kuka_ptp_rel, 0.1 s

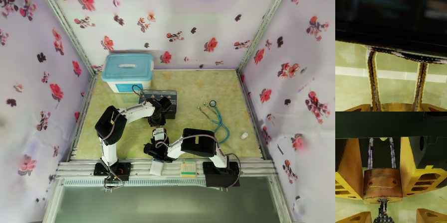R joints 80 120 49 26 70 39, 226 44 43, 96 7 -25, 9 -99 7, 27. L joints -44 109 76 -52 -2 -52, 263 55 40, 7 -3 -100, 12 -99 3, 29. Camera -165 -3 950, 50 -1 -87, -1 -100 0

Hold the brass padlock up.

R: PTP_REL {A1 -0.03, A2 -0.05, A3 -0.21, A4 0.33, A5 -0.16, A6 -0.15}
R: GRIP(27.8)
L: PTP_REL {A1 -0.03, A2 0.26, A3 0.12, A4 -0.12, A5 0.19, A6 0.41}
L: GRIP(16.3)
